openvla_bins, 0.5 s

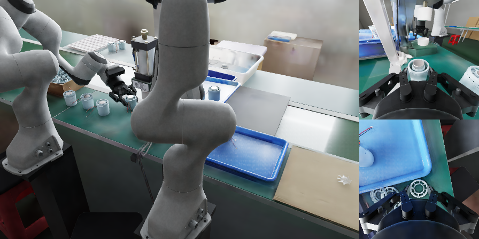R 18 92 1165, 9 86 50, -69 42 -59, 52. L -238 -89 1410, 62 70 -37, -75 37 -55, 51. Camera 744, -1 -82 -57

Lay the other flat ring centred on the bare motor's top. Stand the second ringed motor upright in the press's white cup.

94 80 78 127 134 132 37 133 94 70 128 131 128 33
